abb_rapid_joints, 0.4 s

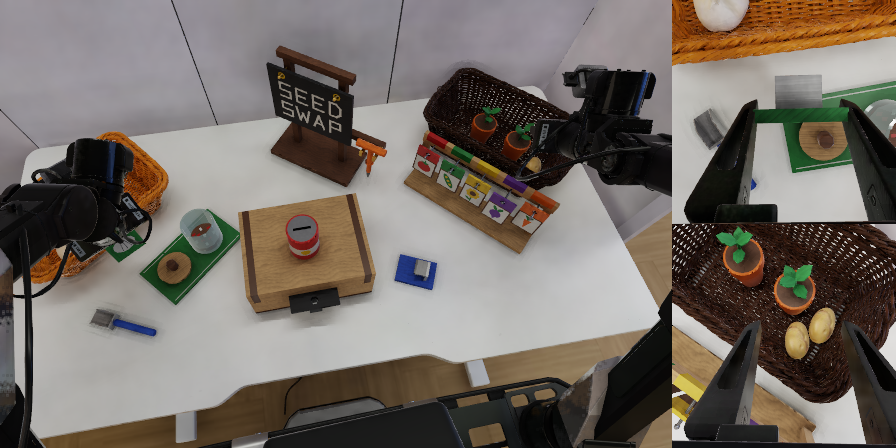R joints -13 110 -67 0 -1 0, 447 -445 189, 72 -19 -67, -25 -97 1, 53. L joints -11 118 -83 34 22 -39, 412 308 150, 41 30 -86, 53 -85 -4, 54. Camera 45 7 757, 46 -9 -89, -18 -98 0
T_ROB_R: MoveAbsJ [-13.1,109.8,-66.6,-0.4,-1.0,0.2], vmax, fine, tool0;
T_ROB_R: g_MoveTo 53.4;
T_ROB_L: MoveAbsJ [-10.8,117.6,-82.7,34.2,22.1,-39.3], vmax, fine, tool0;
T_ROB_L: g_MoveTo 53.9;

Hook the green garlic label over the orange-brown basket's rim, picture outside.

T_ROB_R: g_MoveTo 52.2;
T_ROB_L: MoveAbsJ [-10.0,116.7,-77.9,24.4,27.3,-40.7], vmax, fine, tool0;
T_ROB_L: g_MoveTo 13.0;
